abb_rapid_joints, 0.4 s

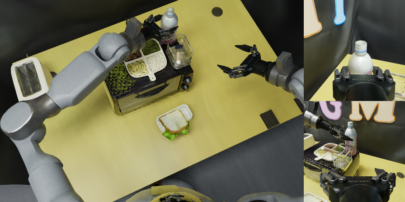R joints -127 -6 85 107 78 -22 -25, 536 -263 341, 63 60 -50, 69 -72 0, 101. L joints -8 -56 49 -80 -76 26 3, 701 -81 323, 58 -71 -41, -77 -63 0, 65. Camera 84 35 1249, 31 -2 -95, -7 -100 0
T_ROB_R: MoveAbsJ [-126.6,-5.8,84.8,107.5,77.7,-21.7,-24.9], vmax, fine, tool0;
T_ROB_R: g_MoveTo 101.2;
T_ROB_L: MoveAbsJ [-7.8,-56.5,48.7,-80.1,-76.3,26.2,3.4], vmax, fine, tool0;
T_ROB_L: g_MoveTo 65.4;

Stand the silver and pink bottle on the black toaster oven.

T_ROB_R: g_MoveTo 101.8;
T_ROB_L: MoveAbsJ [-7.6,-56.5,49.5,-79.7,-76.0,25.3,3.3], vmax, fine, tool0;
T_ROB_L: g_MoveTo 53.0;
